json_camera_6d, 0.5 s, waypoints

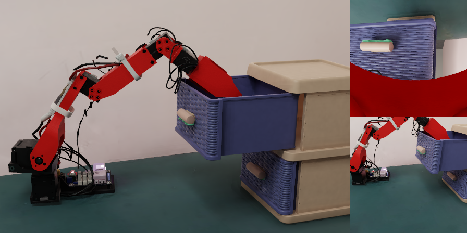R 68 -30 632, 80 57 17, -8 -17 98, 17. Camera 287, 0 -96 -27
{"arm": {"position": [0.068, -0.030, 0.632], "rotation": [-0.591, 0.802, 0.087, -0.083, -0.168, 0.982], "gripper": 0.017}}

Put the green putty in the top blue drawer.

{"arm": {"position": [0.067, -0.019, 0.641], "rotation": [-0.668, 0.741, 0.059, -0.110, -0.177, 0.978], "gripper": 0.029}}
